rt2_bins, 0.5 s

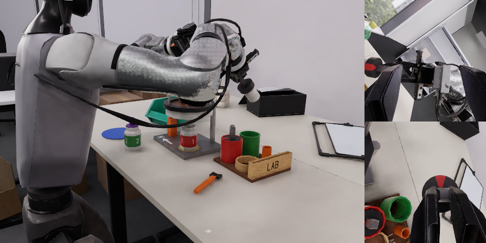R 402 -71 209, 68 48 -55, 71 -25 66, 12. L 372 45 294, 29 -95 13, -56 -6 83, 56. Camera -116 -660 327, 49 82 -29, 86 -51 0

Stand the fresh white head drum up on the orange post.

0 123 137 145 97 73 167 255 128 128 128 128 128 128 82
